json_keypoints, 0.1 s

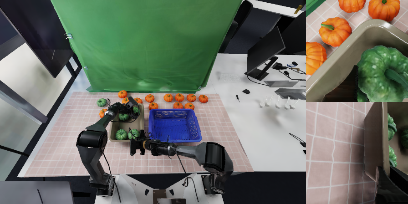R 223 139 87, 43 52 -74, 85 5 53, 12. L 442 172 93, 44 -37 -81, -73 -68 -8, 76. Camera -68 57 852, 62 -3 -78, -1 -100 3
{"right": {"points": [171.3, 76.6, 175.0, 210.0, 138.1, 78.2, 236.9, 139.6, 95.1]}, "left": {"points": [388.4, 217.2, 190.5, 406.5, 139.6, 88.7, 476.5, 204.9, 96.7]}}

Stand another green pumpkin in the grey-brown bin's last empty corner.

{"right": {"points": [171.6, 76.7, 175.1, 212.7, 138.5, 79.9, 234.6, 139.7, 93.7]}, "left": {"points": [389.2, 218.7, 188.4, 409.7, 143.3, 86.7, 475.3, 205.3, 94.4]}}
